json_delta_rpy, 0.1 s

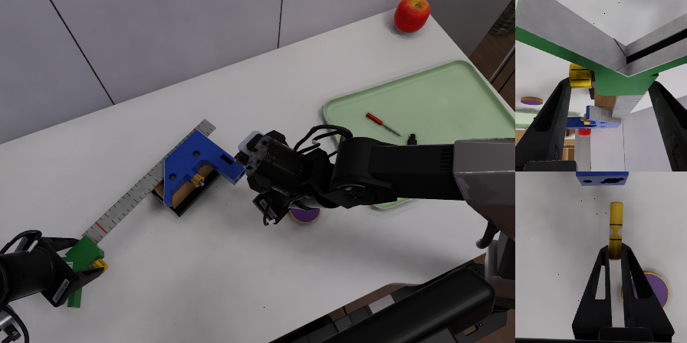R 304 -22 81, 45 22 -87, 41 -91 -1, 9. L 312 294 92, 21 -44 -87, 90 44 0, 62. Camera 91 90 687, 38 -17 -91, -40 -92 0

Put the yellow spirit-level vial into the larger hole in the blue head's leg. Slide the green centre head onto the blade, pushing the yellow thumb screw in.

{"right": {"grip": 0.00}, "left": {"position": {"x": 1.2, "y": -1.6, "z": 0.0}, "grip": 0.53}}
